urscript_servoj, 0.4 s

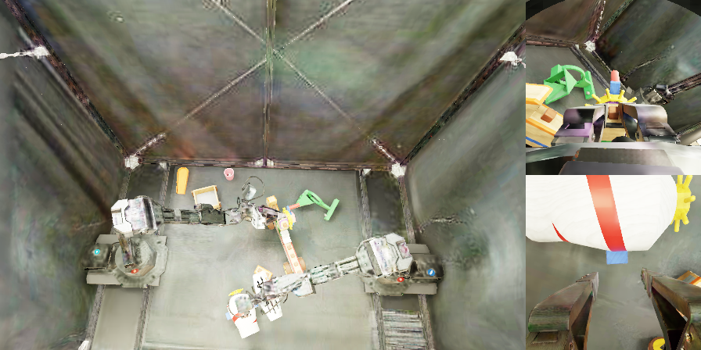R joints 14 20 5 4 48 -12, -138 6 75, -13 26 -96, 91 42 0, 40. L joints 20 15 33 14 -40 -56, 153 -59 162, 19 -97 -18, -65 -26 72, 12. Camera -219 11 1244, 44 0 -90, 3 -100 2
servoj([0.2481, 0.3426, 0.0788, 0.0714, 0.8369, -0.2131]) # right
rq_move(59) # right
servoj([0.3458, 0.2685, 0.5798, 0.2467, -0.6931, -0.9833]) # left
rq_move(195) # left

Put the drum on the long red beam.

servoj([0.2499, 0.3657, 0.0837, 0.0716, 0.8053, -0.2165]) # right
rq_move(55) # right
rq_move(255) # left
